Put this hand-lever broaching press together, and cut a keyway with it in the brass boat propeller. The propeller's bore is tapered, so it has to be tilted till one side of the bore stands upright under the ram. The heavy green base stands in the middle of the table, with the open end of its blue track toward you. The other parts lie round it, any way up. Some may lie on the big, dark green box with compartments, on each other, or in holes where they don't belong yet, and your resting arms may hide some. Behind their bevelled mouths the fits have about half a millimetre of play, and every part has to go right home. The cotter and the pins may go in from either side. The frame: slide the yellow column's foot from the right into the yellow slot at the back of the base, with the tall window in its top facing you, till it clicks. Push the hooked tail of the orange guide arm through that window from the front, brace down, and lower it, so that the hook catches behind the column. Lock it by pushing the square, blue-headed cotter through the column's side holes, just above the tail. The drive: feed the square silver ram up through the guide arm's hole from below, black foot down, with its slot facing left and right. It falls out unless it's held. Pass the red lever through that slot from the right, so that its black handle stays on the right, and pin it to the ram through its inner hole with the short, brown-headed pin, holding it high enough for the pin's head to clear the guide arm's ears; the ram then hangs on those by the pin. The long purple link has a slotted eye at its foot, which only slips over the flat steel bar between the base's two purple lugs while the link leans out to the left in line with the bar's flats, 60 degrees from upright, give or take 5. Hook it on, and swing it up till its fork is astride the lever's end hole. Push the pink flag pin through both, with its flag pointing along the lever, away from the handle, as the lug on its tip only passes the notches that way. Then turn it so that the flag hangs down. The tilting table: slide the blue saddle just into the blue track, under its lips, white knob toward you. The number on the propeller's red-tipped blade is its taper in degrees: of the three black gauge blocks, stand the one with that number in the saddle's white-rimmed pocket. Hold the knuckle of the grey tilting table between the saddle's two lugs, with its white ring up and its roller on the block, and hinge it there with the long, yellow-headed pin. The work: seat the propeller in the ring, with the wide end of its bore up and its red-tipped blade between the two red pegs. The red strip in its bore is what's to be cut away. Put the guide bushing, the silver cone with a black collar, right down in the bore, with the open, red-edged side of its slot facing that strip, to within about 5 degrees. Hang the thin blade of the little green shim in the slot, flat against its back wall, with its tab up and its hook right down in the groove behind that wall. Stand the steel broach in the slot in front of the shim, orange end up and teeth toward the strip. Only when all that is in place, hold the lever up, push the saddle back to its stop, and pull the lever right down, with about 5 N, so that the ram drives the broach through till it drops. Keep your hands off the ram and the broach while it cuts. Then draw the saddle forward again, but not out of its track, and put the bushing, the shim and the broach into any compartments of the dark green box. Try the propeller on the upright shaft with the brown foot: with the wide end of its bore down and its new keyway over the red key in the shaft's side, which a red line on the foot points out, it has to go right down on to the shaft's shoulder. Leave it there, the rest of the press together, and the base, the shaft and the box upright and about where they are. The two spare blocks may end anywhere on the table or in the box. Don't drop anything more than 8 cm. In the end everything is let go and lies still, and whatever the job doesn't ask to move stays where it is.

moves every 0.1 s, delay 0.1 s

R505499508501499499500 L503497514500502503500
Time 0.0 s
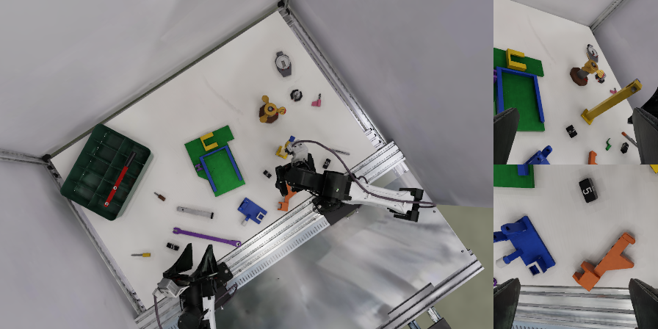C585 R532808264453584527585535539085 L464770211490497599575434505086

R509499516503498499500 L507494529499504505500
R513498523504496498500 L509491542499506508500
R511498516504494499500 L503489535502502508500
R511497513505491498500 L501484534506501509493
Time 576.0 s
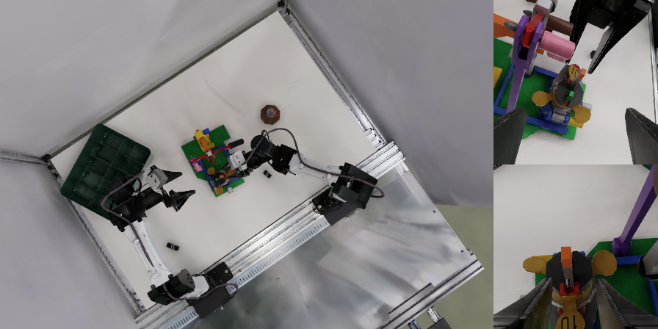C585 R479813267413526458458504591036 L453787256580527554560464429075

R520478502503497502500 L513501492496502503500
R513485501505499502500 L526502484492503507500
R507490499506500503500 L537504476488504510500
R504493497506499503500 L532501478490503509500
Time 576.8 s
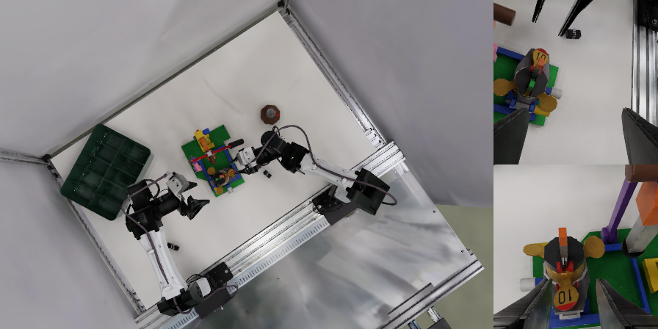C585 R485808270411527463462500592036 L467788246579541545560461430070

R504489499510502505507 L520507477492497512495
R505489500511504506507 L516510474492495513495
R508488501513505507505 L521513468490495516500
R506489500511504506500 L516508477493496513500
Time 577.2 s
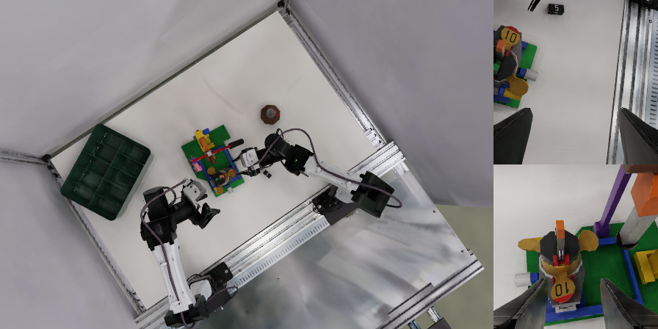C585 R487808271409528468466496594042 L475789238575553540563460434065

R505487503512504507500 L513508476494494513500
R504487505512505507500 L509513475494491514500
R508490506513507507500 L512518467493490516500
R508488507514507507507 L512516462496489517491
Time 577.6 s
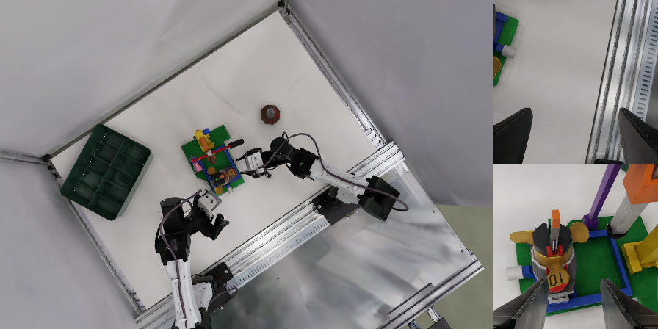C585 R490808272407528476472490595042 L482791228568564537569463437065

R507486509515507508507 L506515463499486517491
R505486510515507508506 L501516467500484517493
R506488513516508507500 L496520473502479515495
R506489515518509507500 L492523477505475514495
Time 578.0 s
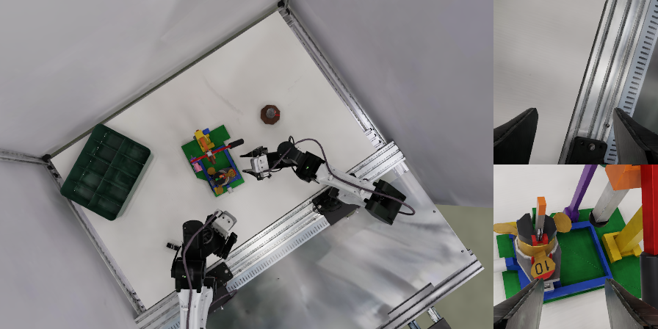C585 R493808274405527486480480596049 L487795213556574538577472442056

R506489519520510508500 L488527492509472512493
R506488522522511508500 L487524505512470512500
R506488525522512508500 L489522530514469511500
R506485528523512507500 L491520547515468510500
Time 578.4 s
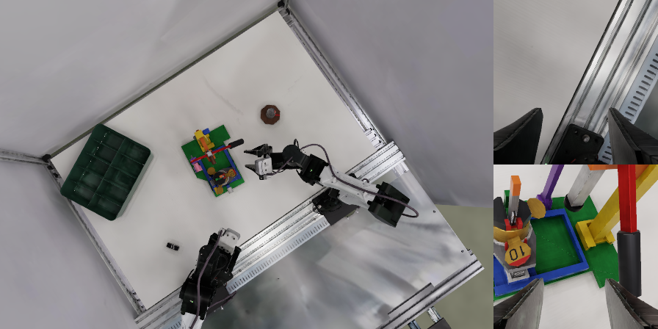C585 R496809279403526499490468594049 L487804204539577550588485454049

R505486525521510506500 L493519560515469509500
R504488522520508505500 L495515566516471507500
R504490519518507504500 L497510566517475506500
R503490514514505504500 L500510564519476505500
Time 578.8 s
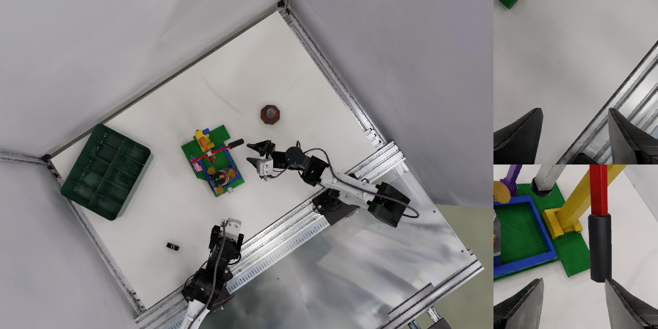C585 R498810284404524511498455589049 L487813215520578560596496473049

R501489510511503504500 L502512561520477505500
R500488507508502504500 L502508555521479504500
R499489504507501504500 L502510554522477503500
R499490503506500503500 L502511553524476503500
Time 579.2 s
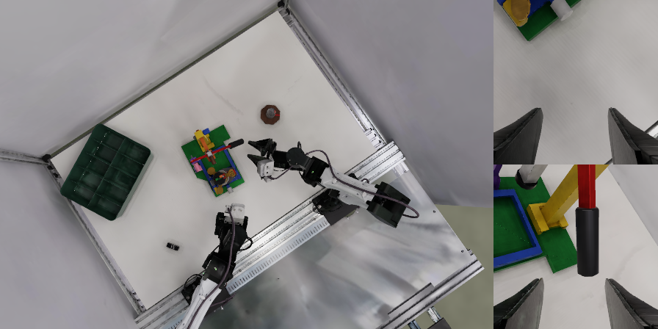C585 R499810286404523515501449586049 L488822228504573568599505488049

R499491503505500503500 L501506544522479501500
R499491502504500503500 L501507540523478501500
R499493502503500502500 L499506539526476500500
R500495501 L500511536528474500500
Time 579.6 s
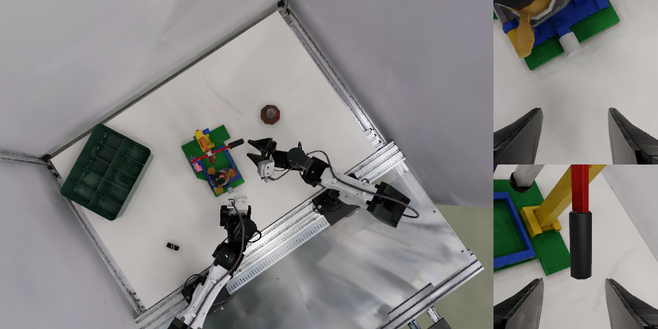C585 R498808286403520516502446584049 L490829238491565576599510503049

R501497500 L498514530527474500500
R501498500 L496503524525478499500
L494495520526479497500
L493493516526480497500
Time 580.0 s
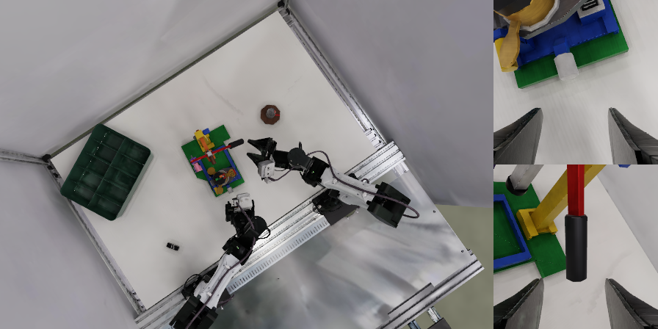C585 R498807286403519516503445583049 L490838244477553581597512520049

L493497512524481497500
L493497508519484498500
L492494506518485498500
L492492505518486497500
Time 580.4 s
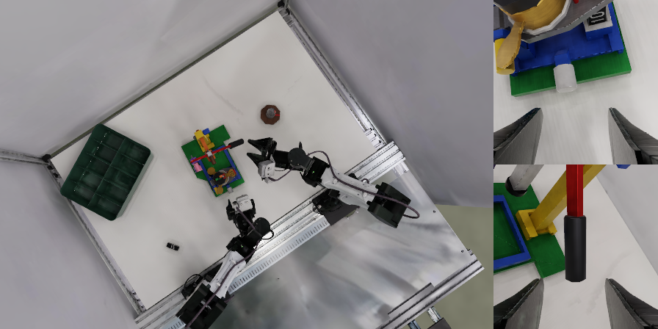C585 R499807286403519516503445583049 L490841247469542585595508531049

L491495502517486498500
R500502499 L490499499516486499500
R500502499 L490498499516486499500
L491495500514488499500
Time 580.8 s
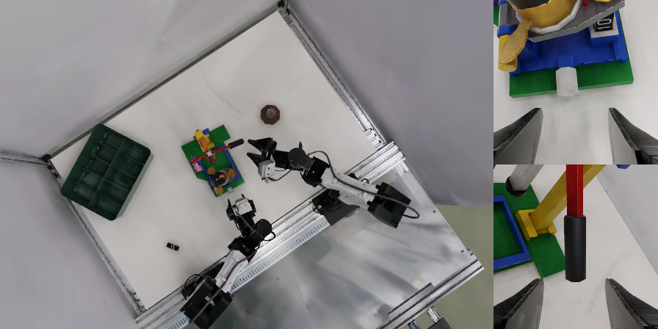C585 R499807286403519516503445583049 L490842247463535586592504538049

L491492500512490499500
L492490501510491499500
L493491500509492499500
L493492499507493500500
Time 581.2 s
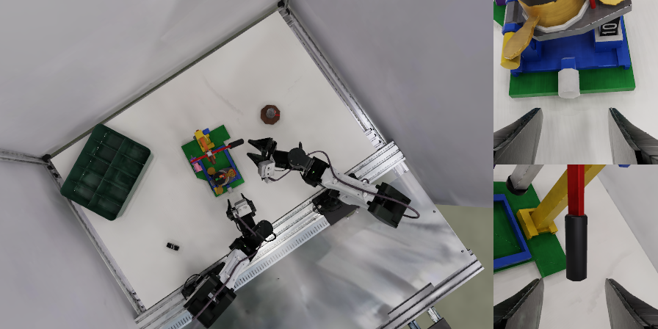C585 R499807286403519516503445584049 L489842247460531586591500542049

L493493499507494500500
L493494499505495501500
L493496499504496501500
L496498499502497501500
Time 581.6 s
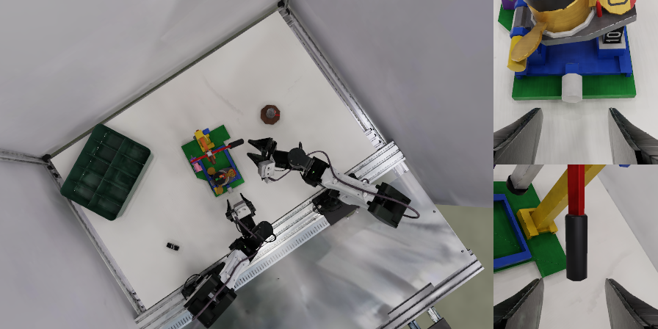C585 R499807286403519516503445584049 L488841248457527586589498545049

L497499499
hold
hold
hold
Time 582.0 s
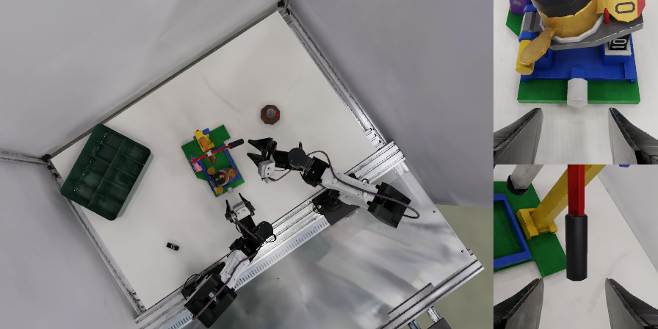C585 R499807286403519516503445584049 L487840248455525586588497547049

hold
R495497500
R491493500500499501500
R484497504
R478500508501499501500
R477498508
R478494507502498503500
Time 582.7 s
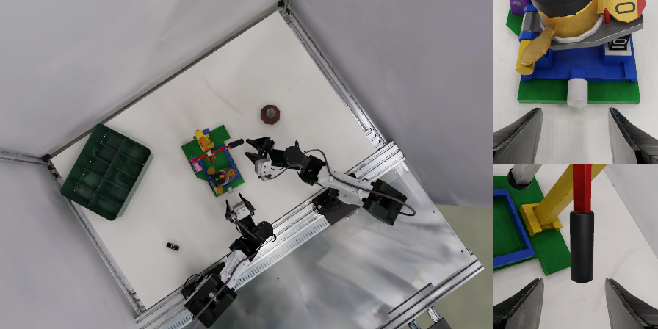C585 R496811287404524515501447585049 L487840248455525586588497547049

R480488506503499505500
R480486506504499506500
R483487505504499506500
R485488504503499505500
